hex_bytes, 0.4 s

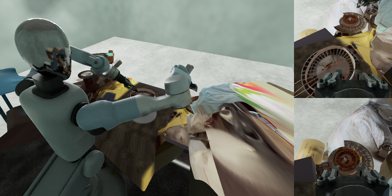R 344 653 1017, 52 71 48, 68 0 -74, 42. L -73 605 941, 64 73 24, 36 0 -93, 30. Camera 841, 0 58 81, 100 0 0

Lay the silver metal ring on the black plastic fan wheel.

done
